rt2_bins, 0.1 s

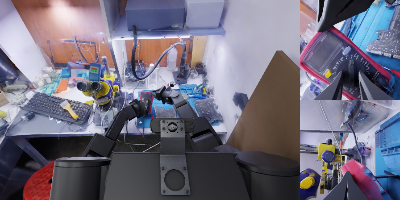R 638 50 124, 56 80 -24, 2 -30 -95, 0. L 579 96 75, 76 -44 -47, -65 -50 -57, 24. Camera -126 40 865, 69 2 -73, 1 -100 -2

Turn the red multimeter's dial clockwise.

0 128 128 128 128 127 128 255 128 128 128 128 128 128 193
